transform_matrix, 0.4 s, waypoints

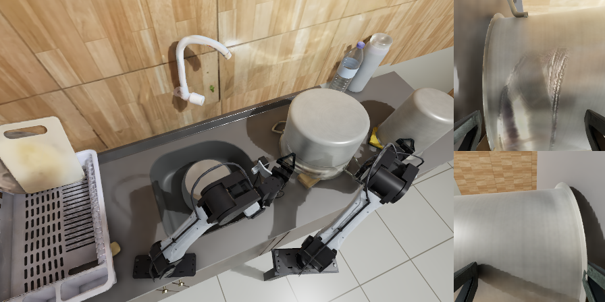R 387 -680 73, 54 -83 -10, -3 10 -99, 98. L 338 -220 70, 78 -62 -5, 4 -2 100, 98. Camera -89 42 901, 51 -3 -86, -4 -100 1
right matrix: -0.839 -0.033 0.544 0.387 -0.544 0.097 -0.834 -0.680 -0.026 -0.995 -0.099 0.073; gripper: 0.098
left matrix: 0.620 0.045 0.784 0.338 0.785 -0.023 -0.619 -0.220 -0.010 0.999 -0.049 0.070; gripper: 0.098

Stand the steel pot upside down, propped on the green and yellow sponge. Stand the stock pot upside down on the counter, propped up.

right matrix: -0.839 -0.019 0.544 0.387 -0.544 0.084 -0.835 -0.681 -0.030 -0.996 -0.080 0.077
left matrix: 0.609 0.014 0.793 0.341 0.792 0.026 -0.609 -0.219 -0.029 1.000 0.004 0.084
